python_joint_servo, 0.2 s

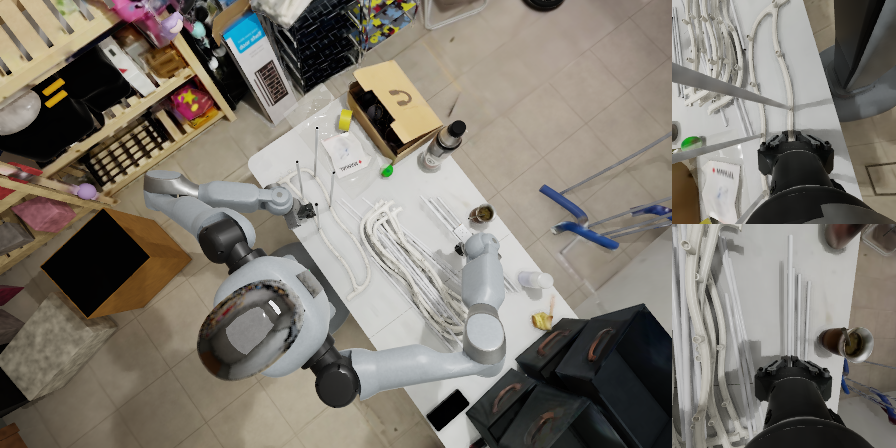R joints -149 -64 69 68 47 -21 -34, 610 -255 59, 21 0 -98, 98 0 21, 9. L joints 106 -34 -20 -130 42 20 53, 230 210 16, 26 -25 -93, -91 26 -33, 14. Camera 166 -11 1401, 8 10 -99, 77 -64 0
right.servo_j([-2.609, -1.118, 1.200, 1.193, 0.814, -0.360, -0.598])
right.gripper.move(0.009)
left.servo_j([1.844, -0.602, -0.354, -2.276, 0.726, 0.343, 0.918])
left.gripper.move(0.014)

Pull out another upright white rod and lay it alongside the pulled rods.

right.servo_j([-2.650, -1.134, 1.201, 1.142, 0.812, -0.335, -0.588])
right.gripper.move(0.000)
left.servo_j([1.849, -0.602, -0.349, -2.269, 0.726, 0.345, 0.921])
left.gripper.move(0.000)
